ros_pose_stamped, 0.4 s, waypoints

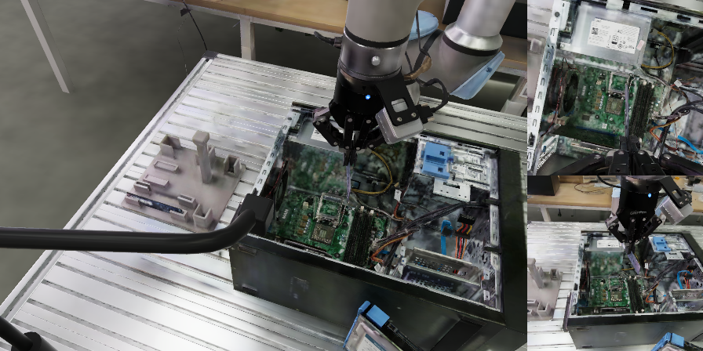R 472 -37 258, 0 1 -100, -25 97 1, 3. Camera 929 -8 721, -61 -23 -76, -35 94 0
pose: {position: {x: 0.4717, y: -0.0369, z: 0.2584}, orientation: {x: 0.124, y: -0.992, z: -0.003, w: 0.001}}
gripper: {position: 0.0034}

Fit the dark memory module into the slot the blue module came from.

pose: {position: {x: 0.4672, y: 0.0294, z: 0.1681}, orientation: {x: 0.013, y: -1.000, z: -0.001, w: 0.000}}
gripper: {position: 0.0001}
